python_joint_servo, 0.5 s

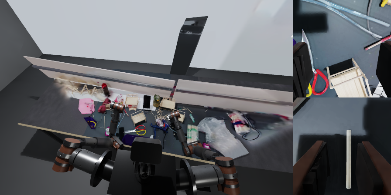R joints -64 93 81 -83 -21 104 76, 513 -273 36, 20 -35 -92, -87 -49 0, 20. L joints -117 -112 106 -118 30 138 -118, 434 299 222, 20 6 -98, 94 27 21, 47. Camera -130 -2 1259, 63 4 -78, 11 -99 3
right.servo_j([-1.114, 1.617, 1.409, -1.444, -0.362, 1.810, 1.331])
right.gripper.move(0.020)
left.servo_j([-2.045, -1.963, 1.854, -2.058, 0.521, 2.414, -2.065])
left.gripper.move(0.047)

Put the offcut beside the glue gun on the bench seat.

right.servo_j([-1.123, 1.620, 1.404, -1.452, -0.365, 1.811, 1.336])
right.gripper.move(0.018)
left.gripper.move(0.046)
